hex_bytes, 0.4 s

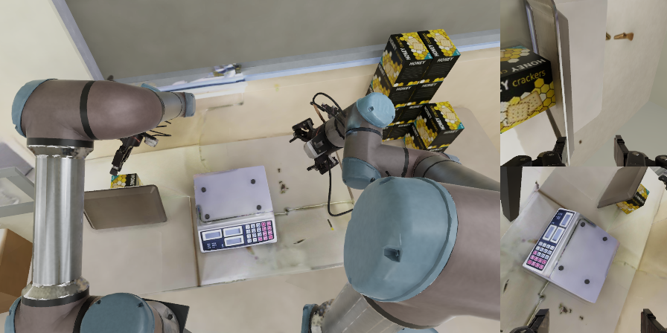R 145 810 533, -38 90 23, -53 -42 74, 88. L -475 1034 613, -47 61 -63, 8 -68 -73, 50. Camera 1322, 0 85 52, 100 0 0

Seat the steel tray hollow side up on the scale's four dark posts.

80080080080080080000A85873F8E17497F386C6D1
